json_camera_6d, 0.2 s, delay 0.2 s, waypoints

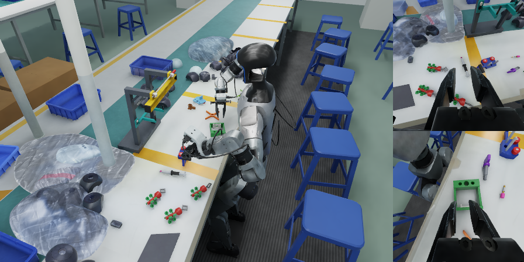R 125 -77 1390, 1 100 -3, -100 1 4, 21. L -42 81 1018, -70 20 68, 50 -54 67, 24. Camera 893, 0 -78 -63
{"right": {"position": [0.125, -0.077, 1.390], "rotation": [-0.044, -0.035, -0.998, -0.999, 0.012, 0.043], "gripper": 0.021}, "left": {"position": [-0.042, 0.081, 1.018], "rotation": [-0.508, -0.815, -0.279, 0.501, -0.542, 0.675], "gripper": 0.024}}

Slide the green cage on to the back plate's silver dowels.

{"right": {"position": [0.144, -0.059, 1.405], "rotation": [0.023, -0.115, -0.993, -0.999, 0.028, -0.026], "gripper": 0.021}, "left": {"position": [-0.043, 0.081, 1.018], "rotation": [-0.506, -0.817, -0.278, 0.501, -0.540, 0.676], "gripper": 0.024}}
